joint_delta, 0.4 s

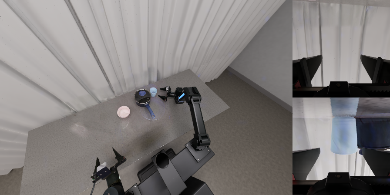R joints -27 164 87 66 -69 -11, 529 -341 64, 74 67 -8, -67 74 0, 85. L joints 0 5 1 -3 -1 -1, 246 251 281, 99 0 -15, -1 100 -3, 85. Camera 127 69 884, 44 -27 -85, -52 -85 0

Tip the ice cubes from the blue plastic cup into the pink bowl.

R541542586462513505500
